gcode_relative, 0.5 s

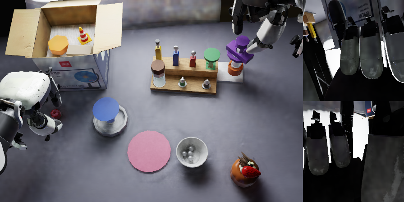R 567 -154 173, -31 67 -68, -92 -40 2, 37, tips 40 102 69, 43 41 74, 22 73 5, 37 71 -9, 48 71 -25. L 445 256 89, 15 -69 -71, 99 10 11, 32, tips 44 -100 70, 44 -42 73, 22 -72 11, 34 -72 -3, 47 -70 -18. Camera 136 -7 712, 47 7 -88, 1 -100 -8

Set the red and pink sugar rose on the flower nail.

T1 G91 G1 X-19.0 Y-31.5 Z23.2 A3.0 B0.6 C-0.2 S43.6
T2 G91 G1 X14.1 Y21.3 Z-26.7 A-5.0 B2.7 C6.7 S37.6
